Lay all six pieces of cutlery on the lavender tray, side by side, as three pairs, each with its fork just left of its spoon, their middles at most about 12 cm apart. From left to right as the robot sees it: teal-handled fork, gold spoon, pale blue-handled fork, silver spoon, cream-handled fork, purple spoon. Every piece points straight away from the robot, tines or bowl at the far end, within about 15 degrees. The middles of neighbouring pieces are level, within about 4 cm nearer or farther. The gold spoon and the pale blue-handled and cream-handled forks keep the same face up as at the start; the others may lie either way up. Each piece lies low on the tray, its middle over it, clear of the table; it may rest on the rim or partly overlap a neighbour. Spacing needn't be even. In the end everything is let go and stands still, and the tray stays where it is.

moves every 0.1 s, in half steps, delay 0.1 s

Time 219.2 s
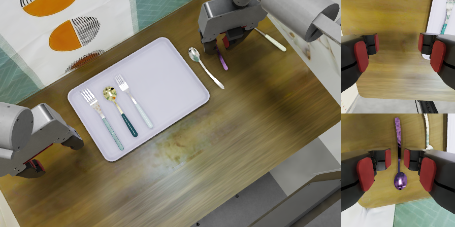C576 R541750370496600507405499470046e576616308 L424731279500600500583500556106e423606212

R500500500500500500506
hold
R500500500500500500512
hold
hold
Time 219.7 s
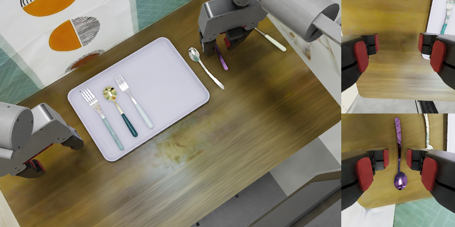C576 R541750370496600507405499470044e576616308 L424731279500600500583500556106e423606212

R500500500500500500513
hold
hold
R500500500500500500516
hold
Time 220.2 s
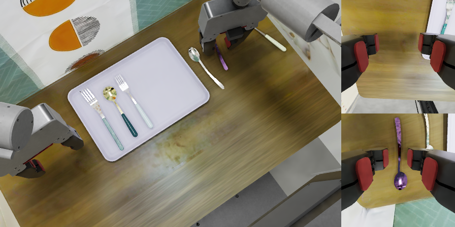C576 R541750370496600507405499470051e576616308 L424731279500600500583500556106e423606212

R500500500500500500507
R500500500500500500511
hold
R500500500500500500509
hold
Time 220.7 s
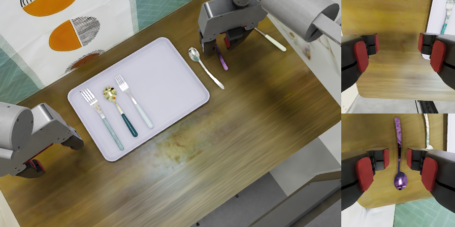C576 R541750370496600507405499470054e576616308 L424731279500600500583500556106e423606212

hold
R500500500500500500513
hold
hold
R500500500500500500516
